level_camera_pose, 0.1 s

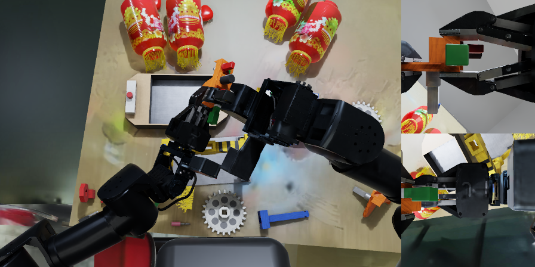R 33 777 261, -53 76 38, -73 -64 24, 36. L 12 833 293, 41 -15 90, 74 64 -23, 10. Camera 1162, 0 97 24, 100 0 0
R508694315447576538427436524036 L503708323541485590574564477010

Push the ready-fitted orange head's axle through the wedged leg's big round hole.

R508694315447576538427436524000 L503708323541485590574564477000
